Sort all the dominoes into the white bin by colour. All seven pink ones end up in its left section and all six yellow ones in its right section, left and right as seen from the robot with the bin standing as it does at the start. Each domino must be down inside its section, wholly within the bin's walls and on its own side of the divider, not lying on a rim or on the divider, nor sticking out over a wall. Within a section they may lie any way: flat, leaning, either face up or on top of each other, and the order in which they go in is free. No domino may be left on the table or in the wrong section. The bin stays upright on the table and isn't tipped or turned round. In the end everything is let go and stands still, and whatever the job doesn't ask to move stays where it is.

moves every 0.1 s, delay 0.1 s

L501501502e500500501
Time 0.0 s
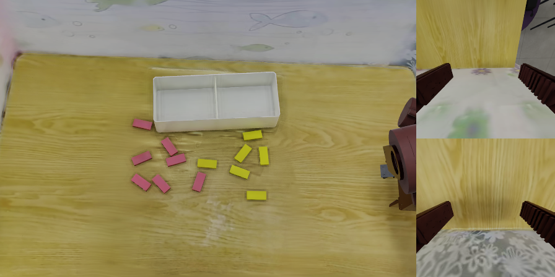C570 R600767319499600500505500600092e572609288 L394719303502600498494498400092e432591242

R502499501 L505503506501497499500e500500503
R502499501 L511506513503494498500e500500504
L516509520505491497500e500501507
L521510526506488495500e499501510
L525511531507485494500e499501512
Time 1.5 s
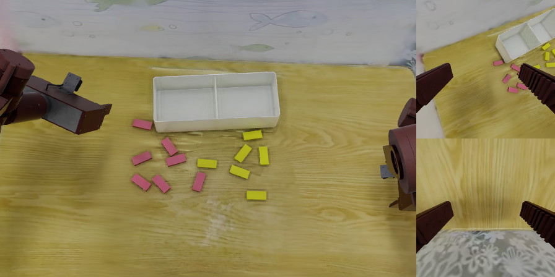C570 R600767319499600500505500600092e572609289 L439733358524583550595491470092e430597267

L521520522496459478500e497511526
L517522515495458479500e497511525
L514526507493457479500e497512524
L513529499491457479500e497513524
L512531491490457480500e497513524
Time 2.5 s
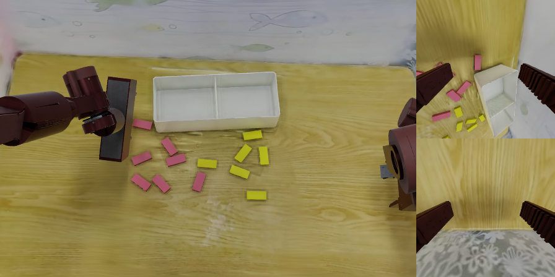C570 R600767319499600500505500600092e572609289 L455761353500592539498461592092e428609291

L519523460485467491500e497513516
L519519460485470492500e497512515
L519515462486474494500e497511513
L519511465487476495500e498510511
L516508469488481496500e499508509
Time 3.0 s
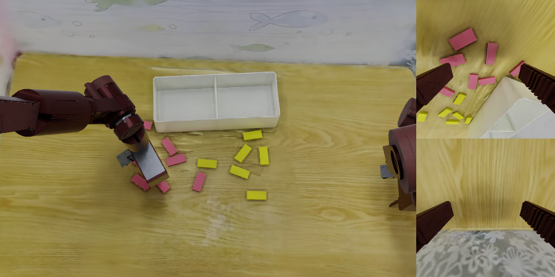C570 R600767319499600500505500600092e572609289 L465770333498599511444490582092e426615298

L513505475491486498500e499507507
L510503482494490499500e499505505
L506502489496495499500e499503503
L502501496e500501501
hold
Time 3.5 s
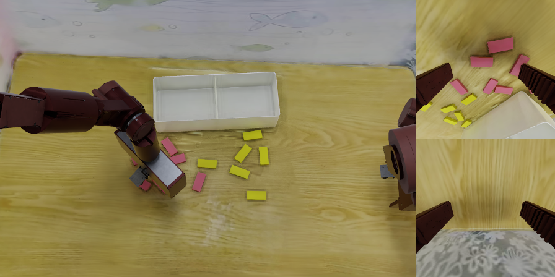C570 R600767319499600500505500600092e572609289 L469771325500600500430500572092e426618301

hold
L499501498
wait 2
L501509499e504505503
L503524497500502500500e511516510
L503527495e512518511
L501514496e506509505
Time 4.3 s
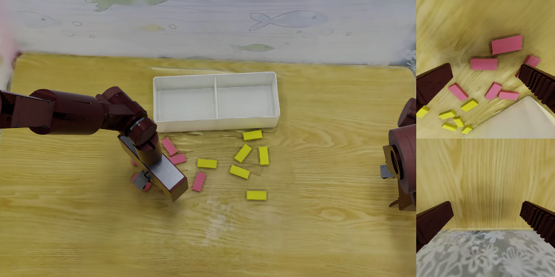C570 R600767319499600500505500600092e572609289 L470779324500600500432500573092e428621303

L500503498
hold
hold
hold
L500501501500500500470
L500502501500500500470
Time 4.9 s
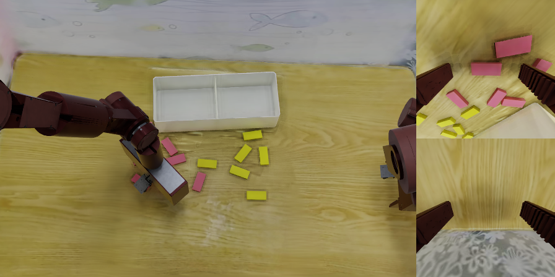C570 R600767319499600500505500600092e572609289 L470780323500600500432500573073e430624304

L500502501500500500490
L501502501
L501502501
L500502501
L500502501
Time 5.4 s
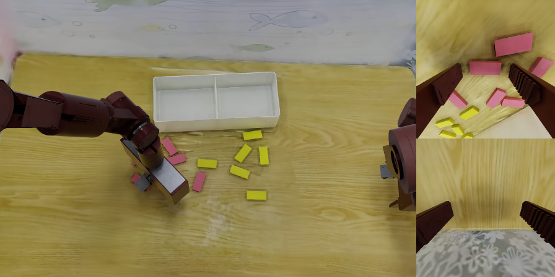C570 R600767319499600500505500600092e572609289 L470781324500600500432500573065e430624305

L500503500
L500503500
L500502500
L500502500
L500503500
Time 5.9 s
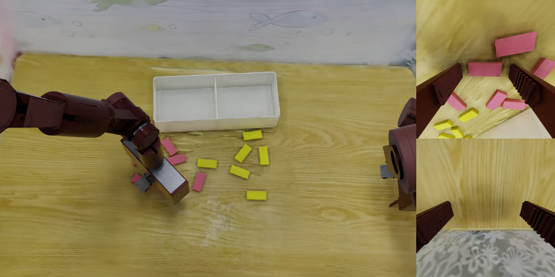C570 R600767319499600500505500600092e572609289 L470782324500600500432500573064e430625305

L500503500
L500502500
L500502501
L500502501
hold
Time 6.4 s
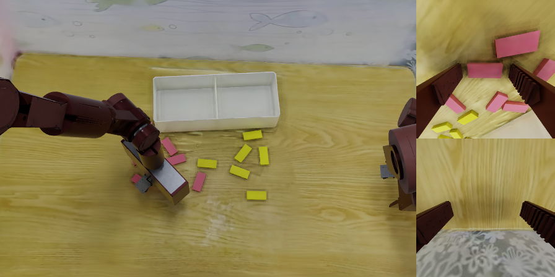C570 R600767319499600500505500600092e572609289 L470783324500600500432500573064e431626306

L500502500
L500502500
L500502500
L500500500
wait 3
L500498501500500500474
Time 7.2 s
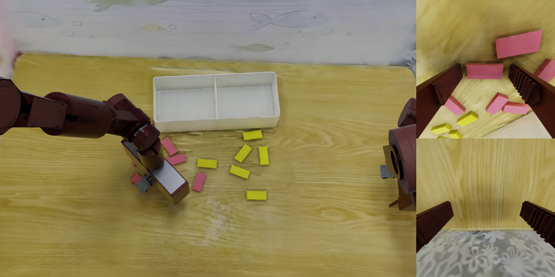C570 R600767319499600500505500600092e572609289 L470783324500600500432500573064e431626306

L500497501500499500474
L500498500500500500490
L500499500500500500494
L500493501500500500494
L500486500500500500494
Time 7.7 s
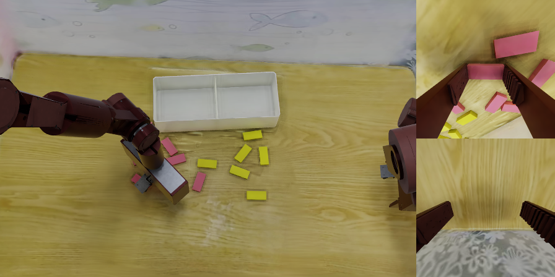C570 R600767319499600500505500600092e572609289 L470782324500600500431500573044e430625305

L502479513501500500504
L504475525
L504474535
L505474540
L506473542
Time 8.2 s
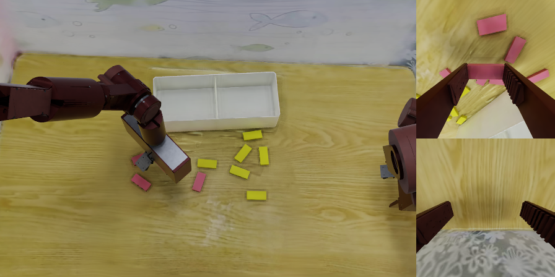C570 R600767319499600500505500600092e572609289 L472769338500600501432499573044e425622305

L505473542
L505474541
L506475541
L506476540
L505476539e508509504
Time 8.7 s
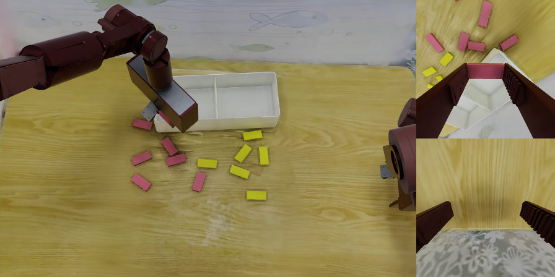C570 R600767319499600500505500600092e572609289 L476754360500600501432499573044e423624307

L502487522e508505501
L501498504
hold
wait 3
L502518503500500499500e505509504
L504555510503500497500e516526511
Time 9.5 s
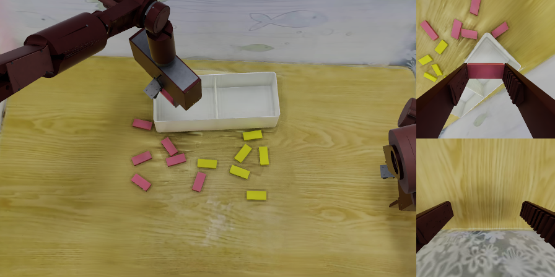C570 R600767319499600500505500600092e572609289 L477753366501600501432500573044e426628309

L502579514506500496500e524538514
L500563510506500498500e520531510
L499528503e509515504
L500505500
hold
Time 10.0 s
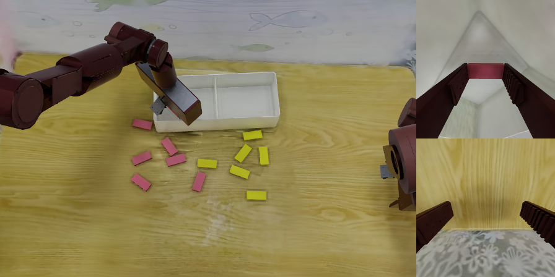C570 R600767319499600500505500600092e572609289 L478778370504600508431497573044e434639312

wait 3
L500506500
L500512500
L500507500499500500514
L500501500499500500514
L500493500
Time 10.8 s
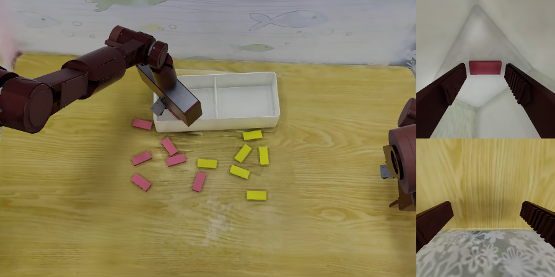C570 R600767319499600500505500600092e572609289 L478780370505600507432498573057e435639311

L500486500
L500472500501503500481
L500461499501506500481
L497455495501507500493
L493452490500507501500
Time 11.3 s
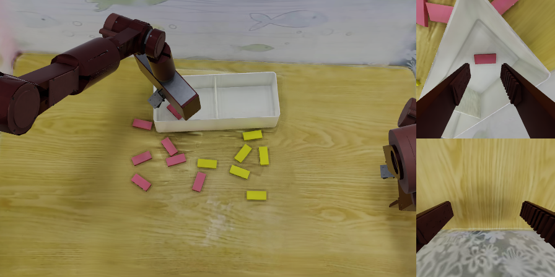C570 R600767319499600500505500600092e572609289 L477765369505600508437497578040e433629307

L487459480500507501500
L482468472501507500500
L488481484501504500500
L497493498
hold
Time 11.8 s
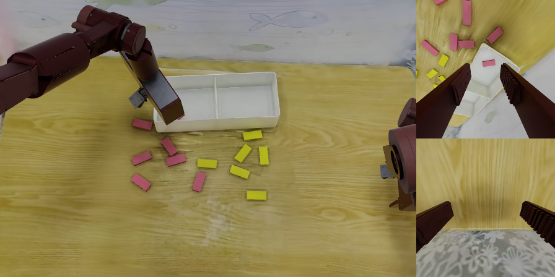C570 R600767319499600500505500600092e572609289 L471751361505600508445496583040e426617300

hold
L491519489499502501500e498505505
L472558461496508504500e494515515
L461580436494513505500e492523522
L471562441494511502500e493519518
L488525474497504500500e497509508
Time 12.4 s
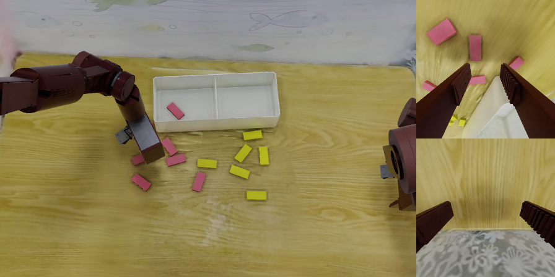C570 R600767319499600500505500600092e572609289 L458777340500600501458500591040e425622304

L497505495
hold
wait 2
L499505499
L498510498
L499509499
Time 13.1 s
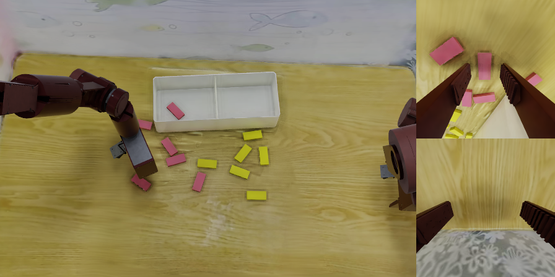C570 R600767319499600500505500600092e572609289 L458780340501600501458500591040e424624306

L500508499
L500506499
L500504500
L500502500500500500473
L500501500500500500473
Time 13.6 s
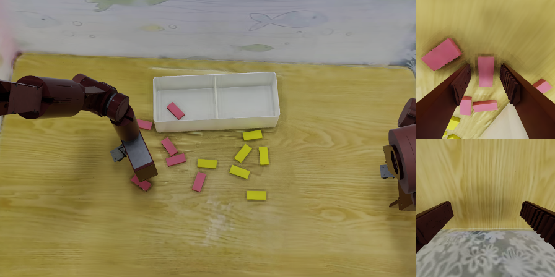C570 R600767319499600500505500600092e572609289 L457783339501600500458500591022e425626308

L500500500500500500491
L500500500500500500494
L499493500500500500494
L500486500500500500494
L502473504500500500504
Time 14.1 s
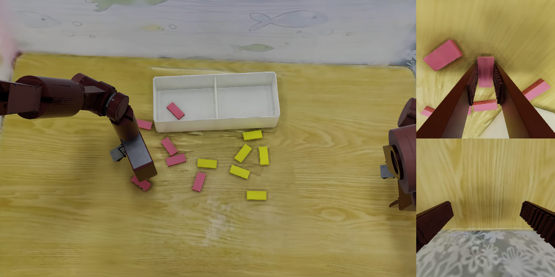C570 R600767319499600500505500600092e572609289 L457780339500600500458500591019e425624306

L504464507
L512462519e504484485
L520465530e509492491
L524468535
L525471535
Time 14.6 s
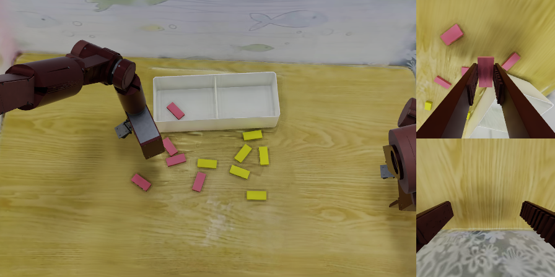C570 R600767319499600500505500600092e572609289 L465761350500600500458500591019e426619302

L525474534
L523475533
L513487518
L503497504
hold
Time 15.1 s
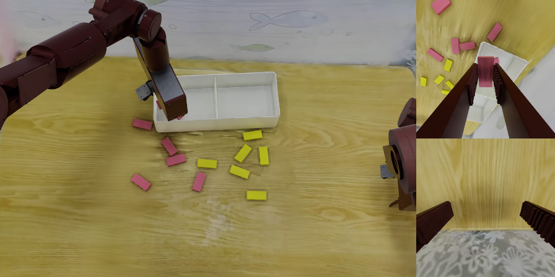C570 R600767319499600500505500600092e572609289 L474752362501600501458500591019e430622303

hold
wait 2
L503515505501500500500e504509506
L508547515504500498500e509528517
L510570518506500496500e512541523
L508559511505500497500e509535518
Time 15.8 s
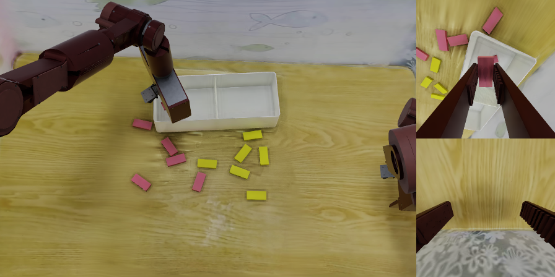C570 R600767319499600500505500600092e572609289 L477769367504600506458496591019e432628307

L504527502e504516508
L501505500
hold
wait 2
L500506500
L500511500
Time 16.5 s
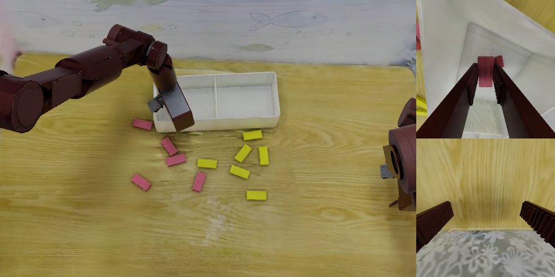C570 R600767319499600500505500600092e572609289 L478776368505600508458495591019e434636310

L500507500500500500514
L500502500500500500514
L500493500500500500505
L500486500
L496473499500507501500
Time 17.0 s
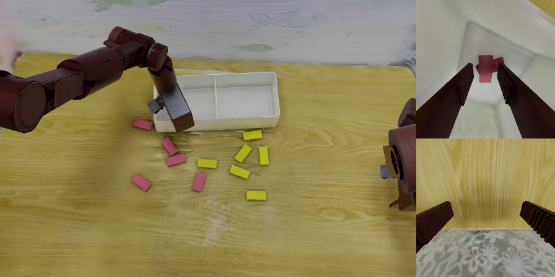C570 R600767319499600500505500600092e572609289 L478776368505600508458495591032e433634310

L493462498500514501500
L479461494501515501500
L466465490501515501500
L462469488501515501506
L461471488501515501506
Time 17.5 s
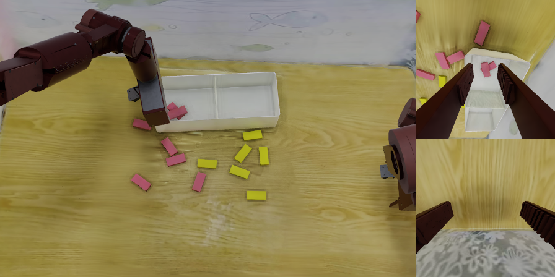C570 R600767319499600500505500600092e572609289 L465758363505600507486494599037e423622305

L478483494501508500500
L495495500
hold
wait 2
L499507500499503501500e503505504
L497526501498509502500e509517513
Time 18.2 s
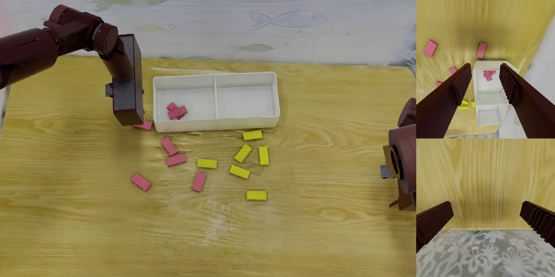C570 R600767319499600500505500600092e572609289 L460754362505600508495493600038e416618304

L496545500496515503500e514529521
L495555497495518504500e516536523
L496551495496517503500e515534520
L498534495497512502500e510523512
L500514497499504501500e504510505
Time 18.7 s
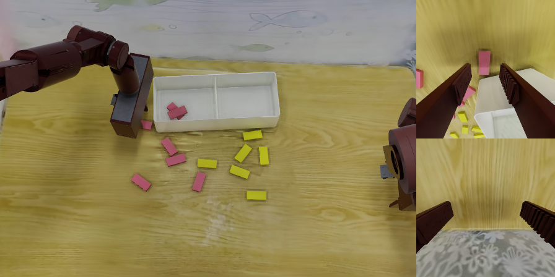C570 R600767319499600500505500600092e572609289 L458778361500600500524500597038e422630311

L500503500
hold
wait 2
L500505499
L500511497500499500500
L500510498
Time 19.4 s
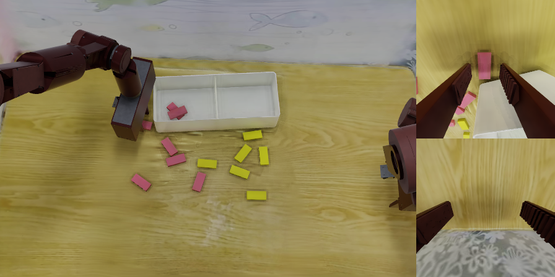C570 R600767319499600500505500600092e572609289 L458780361500600501523499597038e423633313

L500508499
L500506500
L500504500
L500502500500500500475
L500501500500500500475
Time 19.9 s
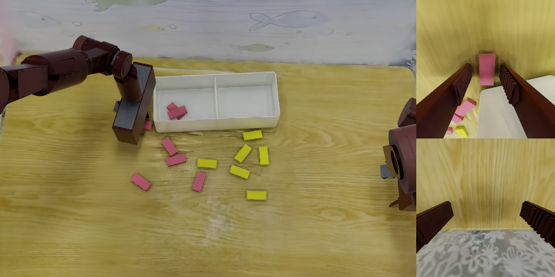C570 R600767319499600500505500600092e572609289 L458783361500600501523499597022e424635314

L500500500500500500491e507499498
L500500500500500500494e507499497
L500493500500500500494
L499487500500500500494
L497476500500496500504
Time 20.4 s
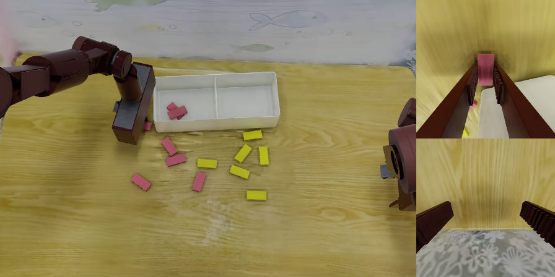C570 R600767319499600500505500600092e572609289 L457781361500600501523499597019e424632312

L496468500500492500500
L497462502500491500500
L498459502500491499500
L508460503500491499500
L517462505500491500500e516484482
